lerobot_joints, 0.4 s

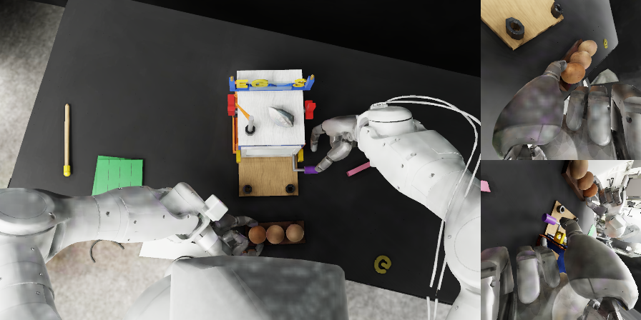R joints 105 -16 -64 63 -45 16 14, 432 -103 77, -59 15 -80, -80 -21 56, 51, tips -52 -65 200, -49 -128 201, -24 -78 96, -5 -82 91, 16 -87 80. L joints 51 -38 -11 86 92 -32 -33, 223 1 38, 43 -83 -36, -89 -46 0, 37, tips -47 72 198, -46 119 198, -25 77 99, -5 79 94, 14 83 85. Camera 245 48 1012, 15 4 -99, 24 -97 0
{"right_j1.pos": 105.4, "right_j2.pos": -15.9, "right_j3.pos": -63.7, "right_j4.pos": 63.2, "right_j5.pos": -45.2, "right_j6.pos": 15.6, "right_j7.pos": 14.5, "right_grip.pos": 55, "right_thumb_x.pos": -52.0, "right_thumb_y.pos": -65.5, "right_thumb_z.pos": 199.9, "right_index_x.pos": -49.2, "right_index_y.pos": -127.6, "right_index_z.pos": 200.7, "right_middle_x.pos": -24.3, "right_middle_y.pos": -77.7, "right_middle_z.pos": 96.4, "right_ring_x.pos": -4.6, "right_ring_y.pos": -81.7, "right_ring_z.pos": 91.3, "right_little_x.pos": 16.1, "right_little_y.pos": -87.3, "right_little_z.pos": 80.4, "left_j1.pos": 51.5, "left_j2.pos": -37.8, "left_j3.pos": -11.0, "left_j4.pos": 86.3, "left_j5.pos": 92.4, "left_j6.pos": -32.0, "left_j7.pos": -32.6, "left_grip.pos": 39, "left_thumb_x.pos": -46.9, "left_thumb_y.pos": 72.4, "left_thumb_z.pos": 197.9, "left_index_x.pos": -46.5, "left_index_y.pos": 119.4, "left_index_z.pos": 198.3, "left_middle_x.pos": -25.4, "left_middle_y.pos": 76.8, "left_middle_z.pos": 99.3, "left_ring_x.pos": -5.3, "left_ring_y.pos": 79.3, "left_ring_z.pos": 94.0, "left_little_x.pos": 13.6, "left_little_y.pos": 82.9, "left_little_z.pos": 84.6}

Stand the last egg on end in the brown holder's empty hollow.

{"right_j1.pos": 105.4, "right_j2.pos": -15.9, "right_j3.pos": -63.7, "right_j4.pos": 63.2, "right_j5.pos": -45.2, "right_j6.pos": 15.6, "right_j7.pos": 14.5, "right_grip.pos": 58, "right_thumb_x.pos": -51.6, "right_thumb_y.pos": -66.2, "right_thumb_z.pos": 199.8, "right_index_x.pos": -49.1, "right_index_y.pos": -127.4, "right_index_z.pos": 200.6, "right_middle_x.pos": -24.3, "right_middle_y.pos": -77.7, "right_middle_z.pos": 96.4, "right_ring_x.pos": -4.6, "right_ring_y.pos": -81.7, "right_ring_z.pos": 91.3, "right_little_x.pos": 16.1, "right_little_y.pos": -87.3, "right_little_z.pos": 80.4, "left_j1.pos": 51.4, "left_j2.pos": -37.8, "left_j3.pos": -11.0, "left_j4.pos": 86.2, "left_j5.pos": 92.4, "left_j6.pos": -32.0, "left_j7.pos": -32.5, "left_grip.pos": 57, "left_thumb_x.pos": -47.8, "left_thumb_y.pos": 70.4, "left_thumb_z.pos": 198.4, "left_index_x.pos": -47.0, "left_index_y.pos": 120.8, "left_index_z.pos": 198.6, "left_middle_x.pos": -25.4, "left_middle_y.pos": 76.8, "left_middle_z.pos": 99.3, "left_ring_x.pos": -5.3, "left_ring_y.pos": 79.3, "left_ring_z.pos": 94.0, "left_little_x.pos": 13.6, "left_little_y.pos": 82.9, "left_little_z.pos": 84.6}
